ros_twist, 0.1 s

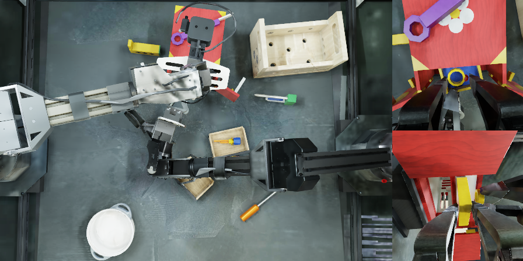R 166 16 106, 96 -29 3, -3 0 100, 14. L 190 2 144, 34 -2 -94, -14 -99 -3, 27. Camera 3 4 952, 7 -2 -100, 0 -100 2

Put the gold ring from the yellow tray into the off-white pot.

right_twist: {linear: {x: 0.000, y: 0.000, z: 0.000}, angular: {x: 0.00, y: 0.00, z: 0.00}}
right_gripper: {position: 0.000}
left_twist: {linear: {x: -0.114, y: 0.060, z: 0.149}, angular: {x: 0.01, y: 0.11, z: 0.04}}
left_gripper: {position: 0.000}
